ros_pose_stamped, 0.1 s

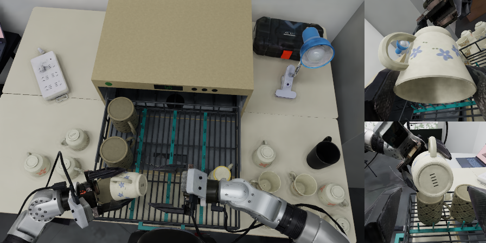R 202 45 309, 2 100 -9, 100 -2 -1, 69. L 202 116 294, 29 -96 0, -72 -21 -66, 67. Camera 78 -20 958, 40 3 -92, 7 -100 0
right_pose: {position: {x: 0.2016, y: 0.0454, z: 0.3088}, orientation: {x: -0.530, y: -0.515, z: -0.480, w: 0.473}}
right_gripper: {position: 0.0695}
left_pose: {position: {x: 0.2017, y: 0.1157, z: 0.2944}, orientation: {x: 0.384, y: -0.596, z: 0.678, w: 0.195}}
left_gripper: {position: 0.0666}

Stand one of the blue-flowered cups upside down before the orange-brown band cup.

right_pose: {position: {x: 0.2016, y: 0.0455, z: 0.3090}, orientation: {x: -0.529, y: -0.515, z: -0.481, w: 0.473}}
right_gripper: {position: 0.0701}
left_pose: {position: {x: 0.2020, y: 0.1166, z: 0.2999}, orientation: {x: 0.379, y: -0.587, z: 0.688, w: 0.196}}
left_gripper: {position: 0.0502}
